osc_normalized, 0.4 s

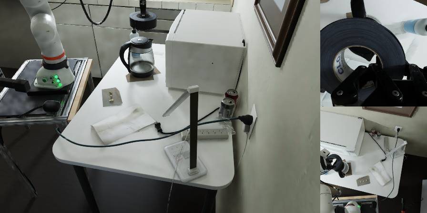R 494 177 336, -4 2 -100, -2 100 3, 43. Camera 497 -1176 795, 5 76 -64, 100 -7 0

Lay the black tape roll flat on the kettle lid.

[-0.020, 0.004, -0.253, 0.007, 0.003, -0.001, 0.92]
